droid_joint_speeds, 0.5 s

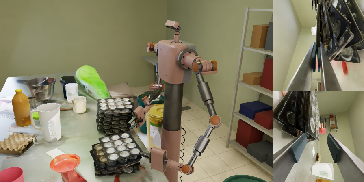R joints 102 -108 -128 -63 -62 4 -27, 437 167 184, 78 61 -16, 20 0 98, 42. L joints -90 -49 125 -46 9 -75 54, 476 488 150, 61 -79 -2, -3 0 -100, 3. Camera 949 1675 1035, -32 -88 -34, -94 35 0

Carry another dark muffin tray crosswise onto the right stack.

[0.15, -0.01, -0.17, 0.10, -0.28, 0.14, 0.45, 0.47, 0.30, 0.34, -0.06, -0.70, -0.09, 0.48, -0.27, 1.00]
